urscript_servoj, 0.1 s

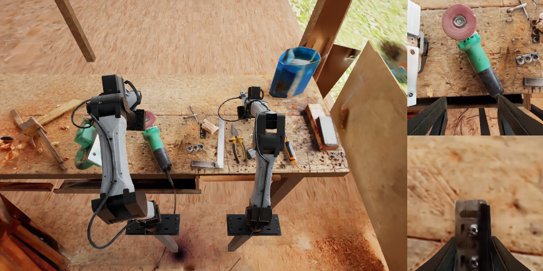R joints -4 133 98 -24 -7 -11, 561 -213 14, 53 8 -85, 16 -99 0, 34. L joints 12 78 98 -84 5 11, 277 242 300, 45 0 -89, -1 -100 -1, 51. Camera -184 4 918, 56 0 -83, 0 -100 1
servoj([-0.0641, 2.3202, 1.7107, -0.4122, -0.1146, -0.1859]) # right
rq_move(166) # right
servoj([0.2070, 1.3535, 1.7108, -1.4638, 0.0920, 0.1998]) # left
rq_move(123) # left

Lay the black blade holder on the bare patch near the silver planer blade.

servoj([-0.0643, 2.3261, 1.7068, -0.3855, -0.1139, -0.1766]) # right
rq_move(123) # right
rq_move(122) # left
